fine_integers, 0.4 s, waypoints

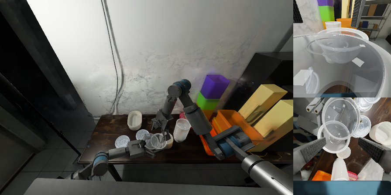R 410 -42 228, 2 16 -99, 84 53 11, 91. L 394 -64 180, 38 -89 -27, -92 -39 0, 85. Base. Camera 49 -2 813, 80 5 -60, 4 -100 -2
40959,-4161,22800,-14730,-26966,-2375,9070,39392,-6414,18037,17353,-11461,13194,8546,0,0,0

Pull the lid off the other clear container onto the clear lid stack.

40740,-3737,21939,-14003,-27408,-2451,9340,39446,-6658,18359,17278,-11479,13261,7463,0,0,1
